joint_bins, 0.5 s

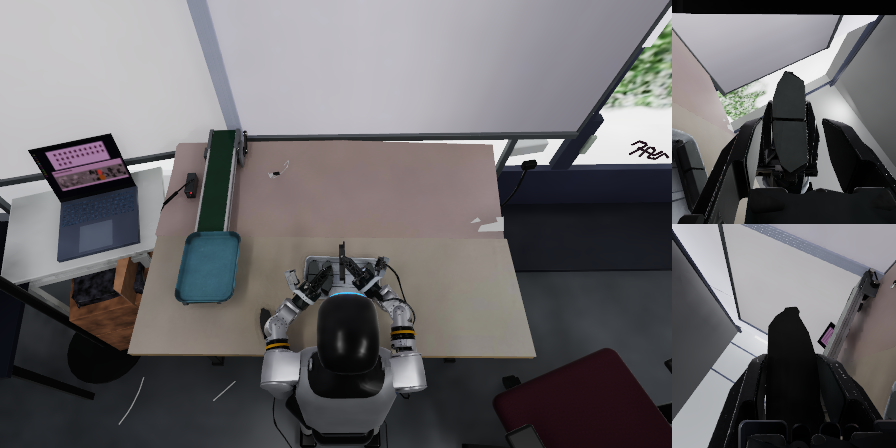R joints -18 -10 -5 3 81 38 25, 330 0 163, 62 69 37, 50 1 -87, 37. L joints -9 3 11 -3 -72 43 -37, 302 45 149, 67 -64 37, -50 -2 87, 48. Camera -193 7 1189, 53 1 -85, 2 -100 -1

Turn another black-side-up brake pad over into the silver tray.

128 128 128 128 128 128 128 75 121 118 121 129 134 122 136 138
